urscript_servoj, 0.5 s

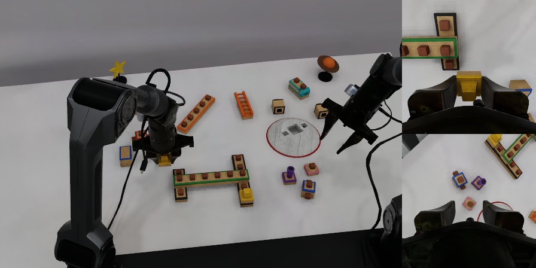R joints -9 100 -54 29 57 20, 279 -250 148, -4 40 -92, 70 66 25, 44. L joints -30 114 -60 13 33 -39, 331 153 82, 19 -1 -98, 2 100 0, 31. Camera -489 151 1047, 68 -7 -73, -11 -99 0
servoj([-0.1613, 1.7504, -0.9349, 0.5045, 0.9885, 0.3482]) # right
rq_move(143) # right
servoj([-0.5262, 1.9863, -1.0535, 0.2341, 0.5714, -0.6848]) # left
rq_move(176) # left

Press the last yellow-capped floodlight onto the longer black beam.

rq_move(142) # right
servoj([-0.6765, 2.1094, -1.3076, 0.2179, 0.7322, -0.8041]) # left
rq_move(255) # left
